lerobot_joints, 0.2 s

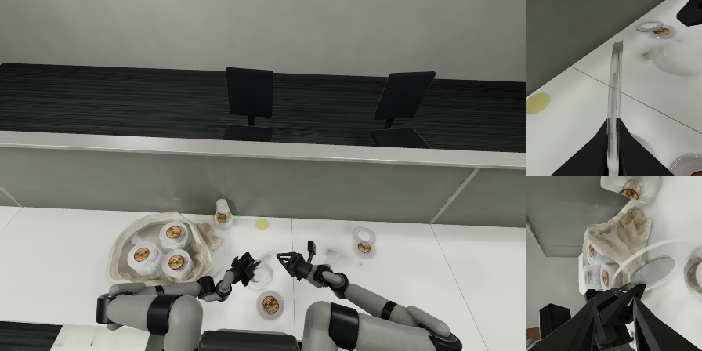R joints -28 91 -56 -142 129 6 -9, 364 -77 256, 52 79 -33, -3 -37 -93, 29. L joints -38 62 -80 -124 34 -7 15, 374 12 186, 62 -71 -32, -77 -63 -11, 5. Camera -101 -22 1197, 69 3 -72, 6 -100 2
{"right_j1.pos": -28.0, "right_j2.pos": 90.9, "right_j3.pos": -55.6, "right_j4.pos": -142.1, "right_j5.pos": 128.7, "right_j6.pos": 6.3, "right_j7.pos": -9.4, "right_grip.pos": 32, "left_j1.pos": -37.6, "left_j2.pos": 61.7, "left_j3.pos": -79.8, "left_j4.pos": -123.5, "left_j5.pos": 33.8, "left_j6.pos": -7.5, "left_j7.pos": 14.9, "left_grip.pos": 5}

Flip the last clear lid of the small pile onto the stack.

{"right_j1.pos": -30.1, "right_j2.pos": 92.0, "right_j3.pos": -51.1, "right_j4.pos": -137.2, "right_j5.pos": 119.5, "right_j6.pos": 19.1, "right_j7.pos": -11.5, "right_grip.pos": 50, "left_j1.pos": -39.5, "left_j2.pos": 62.5, "left_j3.pos": -83.1, "left_j4.pos": -125.7, "left_j5.pos": 18.8, "left_j6.pos": 0.2, "left_j7.pos": 15.3, "left_grip.pos": 0}
